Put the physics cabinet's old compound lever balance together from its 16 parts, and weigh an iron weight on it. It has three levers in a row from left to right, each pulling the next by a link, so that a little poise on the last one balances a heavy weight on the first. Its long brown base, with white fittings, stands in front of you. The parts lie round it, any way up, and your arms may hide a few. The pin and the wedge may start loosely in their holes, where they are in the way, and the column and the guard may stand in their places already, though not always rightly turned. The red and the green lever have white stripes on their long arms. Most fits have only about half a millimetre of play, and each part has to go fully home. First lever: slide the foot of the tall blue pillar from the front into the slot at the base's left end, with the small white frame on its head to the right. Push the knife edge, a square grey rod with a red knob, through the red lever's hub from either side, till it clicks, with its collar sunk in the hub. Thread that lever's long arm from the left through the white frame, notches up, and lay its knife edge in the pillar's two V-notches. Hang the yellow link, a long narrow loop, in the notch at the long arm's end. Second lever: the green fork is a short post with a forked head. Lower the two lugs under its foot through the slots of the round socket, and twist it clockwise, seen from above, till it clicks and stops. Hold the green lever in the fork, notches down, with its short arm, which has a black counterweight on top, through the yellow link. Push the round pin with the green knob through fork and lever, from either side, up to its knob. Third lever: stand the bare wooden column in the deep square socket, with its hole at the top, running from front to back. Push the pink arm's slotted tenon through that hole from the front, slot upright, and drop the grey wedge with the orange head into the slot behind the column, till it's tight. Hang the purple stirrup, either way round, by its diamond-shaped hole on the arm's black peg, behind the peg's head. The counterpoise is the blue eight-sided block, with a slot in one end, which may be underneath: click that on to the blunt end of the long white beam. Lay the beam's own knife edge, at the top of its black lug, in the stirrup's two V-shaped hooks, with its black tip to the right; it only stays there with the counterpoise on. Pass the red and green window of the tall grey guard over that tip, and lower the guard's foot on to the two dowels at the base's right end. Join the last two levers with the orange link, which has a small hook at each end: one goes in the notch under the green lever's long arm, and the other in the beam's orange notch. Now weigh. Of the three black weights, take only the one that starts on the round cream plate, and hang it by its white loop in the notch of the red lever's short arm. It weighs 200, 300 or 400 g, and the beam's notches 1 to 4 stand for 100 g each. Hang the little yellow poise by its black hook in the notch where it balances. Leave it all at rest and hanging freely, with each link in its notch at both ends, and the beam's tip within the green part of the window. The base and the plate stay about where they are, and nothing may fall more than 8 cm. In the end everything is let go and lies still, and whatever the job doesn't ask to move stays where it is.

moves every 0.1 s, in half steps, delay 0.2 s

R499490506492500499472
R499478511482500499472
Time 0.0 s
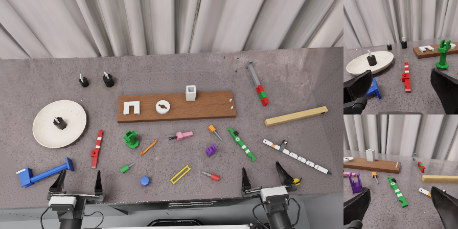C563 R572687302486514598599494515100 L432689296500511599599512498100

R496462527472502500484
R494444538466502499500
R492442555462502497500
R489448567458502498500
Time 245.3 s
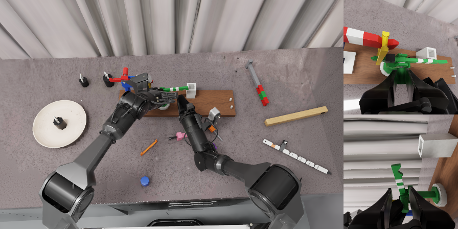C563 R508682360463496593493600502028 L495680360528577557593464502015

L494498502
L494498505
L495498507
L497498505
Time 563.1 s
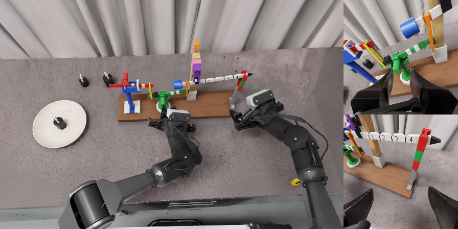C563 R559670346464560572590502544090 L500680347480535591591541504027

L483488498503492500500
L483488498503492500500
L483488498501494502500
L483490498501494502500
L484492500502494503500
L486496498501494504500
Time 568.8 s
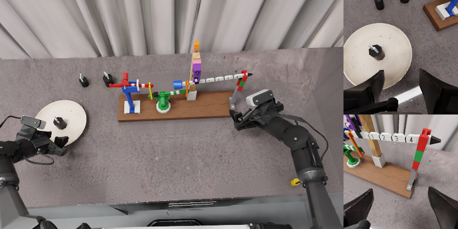C563 R559670346464560572590502544090 L409688323521581555594499465058

L415512580533452500500
L416506577529454505500
L418502573526456507500
L422500569525458509500
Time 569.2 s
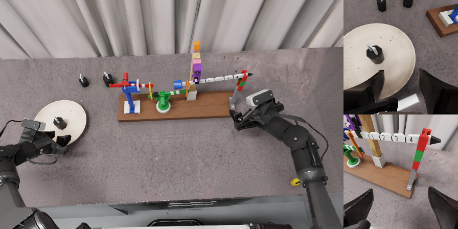C563 R559670346464560572590502544090 L408693327525576560595493469058

L424500568522458508500
L425502567522458508500
L424502568522458508500
L423498564522458508500
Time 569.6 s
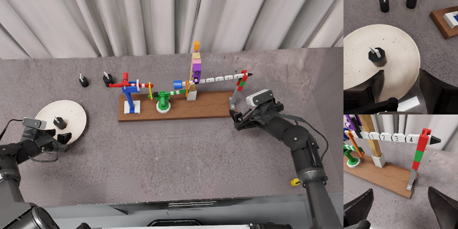C563 R559670346464560572590502544090 L407695329525575562595493470058

L424494558520458509500
L424490555520458509500
L423488554520458509500
L421488552520458509500
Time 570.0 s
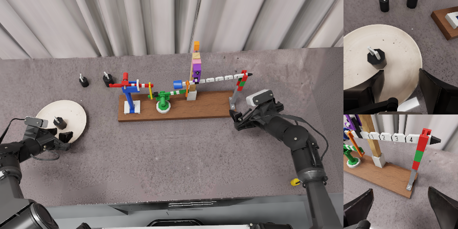C563 R559670346464560572590502544090 L408697331525574562595493470058

L421488552520458509500
L425486550520460509500
L430484543519462511500
L438484534517468512500
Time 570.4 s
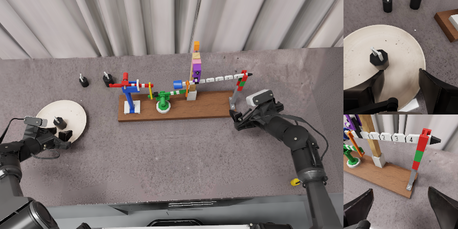C563 R559670346464560572590502544090 L406698333524573564596492473058

L444486526513472513500
L455492518509478511500
L463496511505484509500
L472498507502488509500
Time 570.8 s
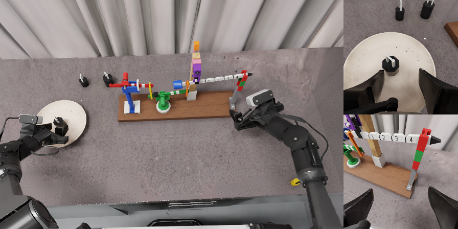C563 R559670346464560572590502544090 L402696337517570570598495481058

L480500503501492507500
L486500501501494504500
L492500499
hold
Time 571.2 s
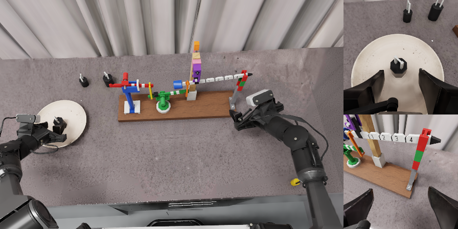C563 R559670346464560572590502544090 L399696338511569571599498486058

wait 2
L500510510
L502520519498500501500
L504526525
L503520520
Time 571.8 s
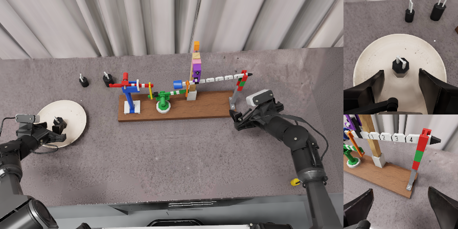C563 R559670346464560572590502544090 L398697339510569571599498487058

L502514519
L502510519
L504510518
L502508519
